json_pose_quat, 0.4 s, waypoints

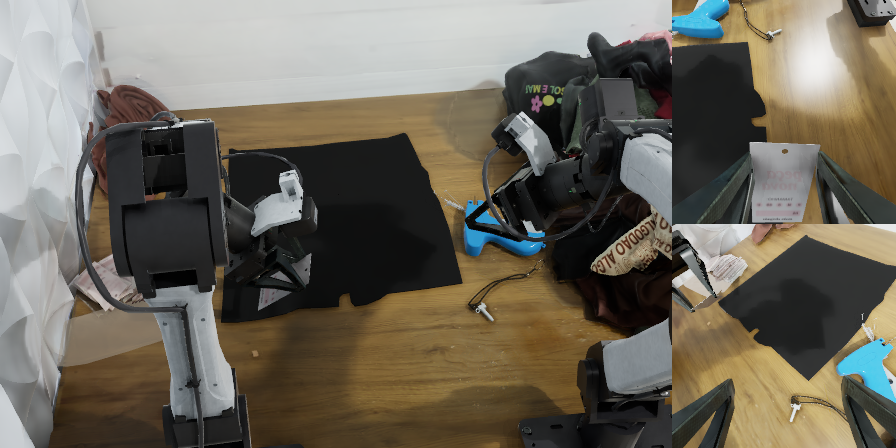R 257 -134 178, 41 66 -63, 74 -65 -20, 84. L 238 120 112, -10 -69 -71, -99 12 2, 49. Camera -444 143 869, 71 -8 -70, -11 -99 0
{"right": {"position": [0.257, -0.134, 0.178], "rotation": [0.255, -0.839, -0.335, -0.344], "gripper": 0.084}, "left": {"position": [0.238, 0.120, 0.112], "rotation": [0.290, 0.617, -0.689, 0.244], "gripper": 0.049}}

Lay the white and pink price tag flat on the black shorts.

{"right": {"position": [0.256, -0.075, 0.145], "rotation": [0.347, -0.705, -0.470, -0.403], "gripper": 0.077}, "left": {"position": [0.244, 0.058, 0.122], "rotation": [0.418, 0.599, -0.588, 0.348], "gripper": 0.039}}
